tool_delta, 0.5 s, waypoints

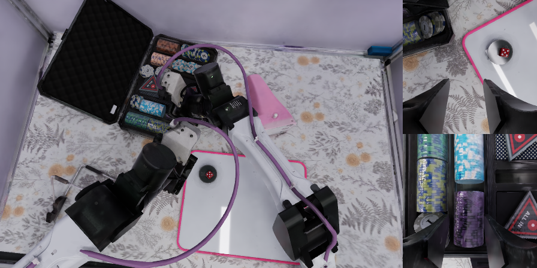R -69 686 265, -76 61 23, 30 1 95, 43. L -60 601 107, 38 73 57, 83 0 -56, 39. Camera 759, 0 96 28, 100 0 0

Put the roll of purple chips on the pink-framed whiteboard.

R487503512498501501499 L500500500500500500501
